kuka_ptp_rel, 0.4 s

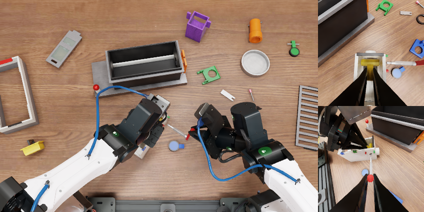R joints 21 59 25 -17 -33 -17, 211 -70 105, 30 70 -65, 81 -55 -21, 13. L joints -42 77 37 -17 -5 -7, 249 46 75, 46 -30 -84, -55 -84 0, 13. Camera 28 35 895, 31 -1 -95, 0 -100 1

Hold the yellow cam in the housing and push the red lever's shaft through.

R: GRIP(0.0)
L: PTP_REL {A1 -0.27, A2 0.30, A3 1.14, A4 -1.31, A5 -0.51, A6 0.63}
L: GRIP(0.5)
